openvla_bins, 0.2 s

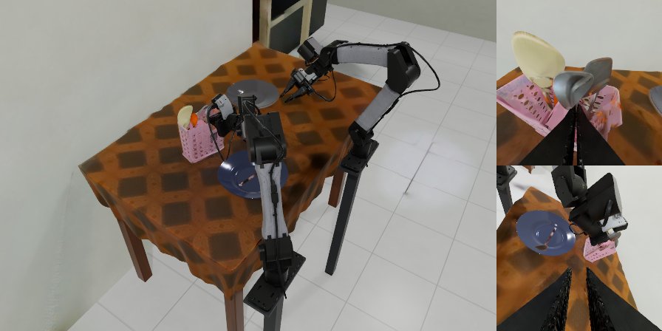R 128 -238 1371, -75 66 -2, -66 -75 5, 23. L -136 -164 1406, -79 -15 60, 55 -60 57, 4. Camera 983, 0 -73 -68

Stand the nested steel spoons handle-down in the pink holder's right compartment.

128 128 128 128 128 128 66 128 130 130 127 128 128 0
